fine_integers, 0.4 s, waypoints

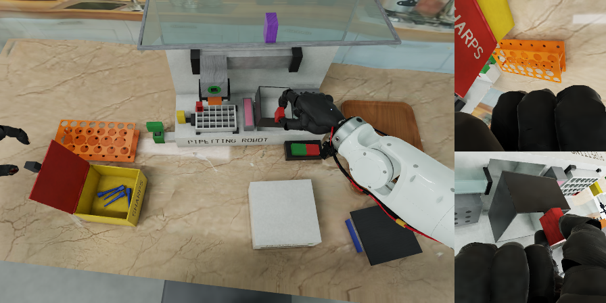R 552 -89 159, 1 83 -55, -99 -5 -10, 21, tips -25 -117 187, -9 -150 197, -24 -119 108, -11 -113 98, 0 -120 88. L 368 470 186, -6 -74 -67, 94 18 -29, 62, tips -65 115 201, -51 186 198, -32 128 106, -16 126 95, -5 130 83. Camera 164 13 777, 41 3 -91, 9 -100 1
55164,-8883,15883,-16917,15264,8031,2055,-2515,-11651,18662,-860,-15048,19684,-2408,-11891,10833,-1099,-11311,9838,-3,-12016,8833,36758,46973,18594,14857,20596,-9733,6201,-6470,11528,20109,-5070,18566,19821,-3211,12802,10557,-1573,12584,9493,-525,13010,8303

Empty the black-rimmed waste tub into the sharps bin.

55855,-8975,15150,-17208,15063,7880,0,-2565,-11684,18658,-875,-15084,19706,-2409,-11892,10832,-1114,-11329,9824,-6,-12023,8829,36758,46972,18594,14865,20611,-9745,6407,-6441,11547,20115,-5043,18536,19822,-3211,12802,10556,-1573,12584,9493,-525,13010,8302
